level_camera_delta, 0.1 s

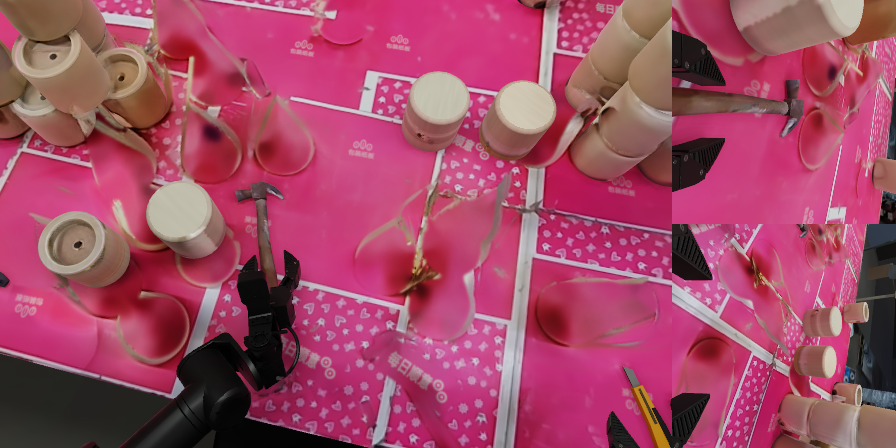R 448 788 -12, -22 58 79, 97 2 26, 108. L -133 992 248, -11 62 77, 99 -2 16, 57. Camera 1021, 0 95 31, 100 0 0

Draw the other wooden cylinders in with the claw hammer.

L491498525485499500499
